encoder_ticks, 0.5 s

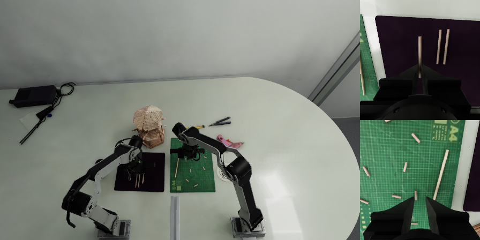R joints 37 120 84 -50 -5 35, 312 -36 49, 0 11 -99, -3 99 11, 20. L joints -19 92 50 -45 9 -19, 241 174 57, 0 -17 -99, 1 99 -17, 4. Camera -106 -19 1015, 56 0 -83, -2 -100 -2
2471,3413,3007,1480,1990,2450,20,1828,3098,2621,1540,2150,1830,4

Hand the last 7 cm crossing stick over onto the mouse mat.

2482,3487,3063,1448,2048,2449,20,1793,3140,2601,1564,2056,1803,0
